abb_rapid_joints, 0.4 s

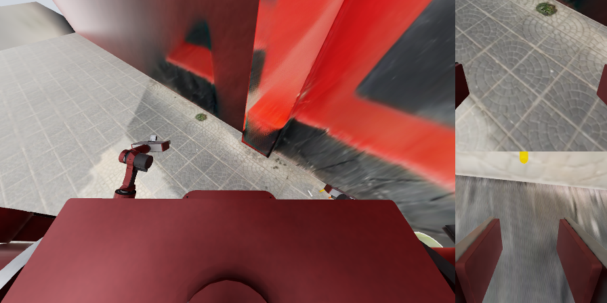R joints 87 -72 -62 -65 -152 -28 -9, 367 -744 170, 61 -32 -73, 50 86 4, 38. L joints -86 -88 108 -125 14 75 -17, 566 423 449, 74 2 -67, 2 -100 0, 92. Torso joints 195. Base. Camera 96 -1 1086, 53 1 -85, 1 -100 -1
T_ROB_R: MoveAbsJ [86.9,-71.9,-62.4,-64.6,-152.2,-28.3,-9.5], vmax, fine, tool0;
T_ROB_R: g_MoveTo 37.9;
T_ROB_L: MoveAbsJ [-86.0,-87.8,107.6,-124.9,14.0,74.6,-17.5], vmax, fine, tool0;
T_ROB_L: g_MoveTo 91.6;
Set_torso [195.3];
Set_base [0.0,0.0,0.0];

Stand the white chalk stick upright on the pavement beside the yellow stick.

T_ROB_R: MoveAbsJ [88.5,-69.5,-64.5,-58.6,-141.7,-31.7,3.4], vmax, fine, tool0;
T_ROB_R: g_MoveTo 37.7;
